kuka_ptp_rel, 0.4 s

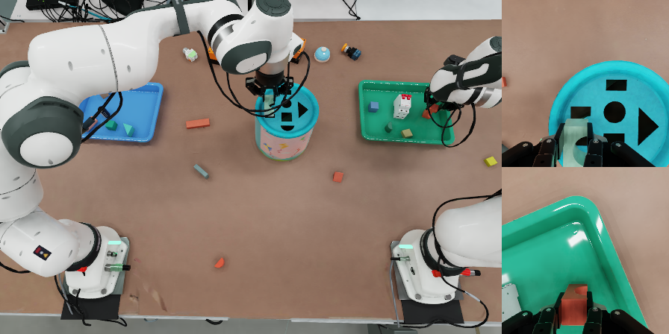R joints -8 17 -5 -136 2 160 13, 516 -647 49, 9 -5 -99, -44 -90 0, 29. L joints -31 30 -29 -85 18 114 -64, 431 -30 245, 7 -2 -100, 0 -100 2, 29. Camera -98 3 1024, 36 2 -93, 1 -100 -2

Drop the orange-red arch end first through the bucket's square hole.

R: PTP_REL {A1 0.05, A2 -0.44, A3 -0.05, A4 -0.05, A5 -0.09, A6 -0.39, A7 0.08}
R: GRIP(0.0)
L: PTP_REL {A1 -0.09, A2 0.53, A3 0.05, A4 -0.08, A5 0.38, A6 0.33, A7 -0.06}
L: GRIP(0.0)
